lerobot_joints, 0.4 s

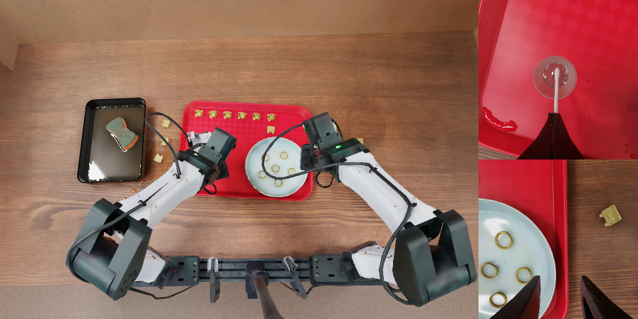R joints 21 84 49 -39 9 25, 285 -171 93, 31 -5 -95, -12 -99 1, 33. L joints -33 90 48 -34 -13 -44, 273 121 66, 31 6 -95, 23 -97 1, 1. Camera 15 30 928, 31 1 -95, -2 -100 -1
{"right_j1.pos": 21.0, "right_j2.pos": 84.3, "right_j3.pos": 48.8, "right_j4.pos": -38.5, "right_j5.pos": 8.7, "right_j6.pos": 25.0, "right_grip.pos": 35, "left_j1.pos": -32.5, "left_j2.pos": 90.3, "left_j3.pos": 48.1, "left_j4.pos": -34.4, "left_j5.pos": -13.1, "left_j6.pos": -44.4, "left_grip.pos": 1}

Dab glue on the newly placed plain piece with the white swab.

{"right_j1.pos": 21.0, "right_j2.pos": 84.3, "right_j3.pos": 48.8, "right_j4.pos": -38.5, "right_j5.pos": 8.7, "right_j6.pos": 25.0, "right_grip.pos": 37, "left_j1.pos": -34.4, "left_j2.pos": 84.9, "left_j3.pos": 65.9, "left_j4.pos": -52.3, "left_j5.pos": -13.3, "left_j6.pos": -36.8, "left_grip.pos": 0}
